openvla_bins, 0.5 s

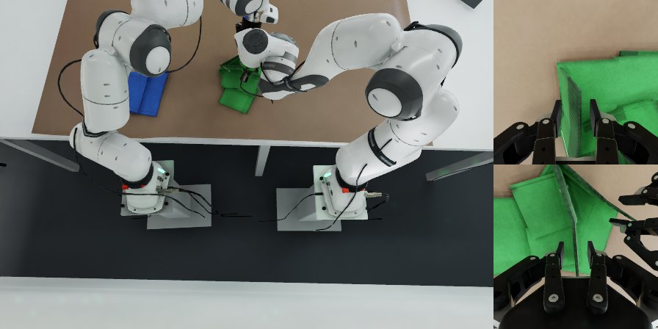R 8 -382 1109, -6 -12 99, 39 -92 -9, 36. L -4 -476 1159, -17 40 90, 66 72 -20, 36. Camera 1055, 1 -27 -96

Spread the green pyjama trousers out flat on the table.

128 128 128 128 127 128 0 128 128 128 128 129 128 0
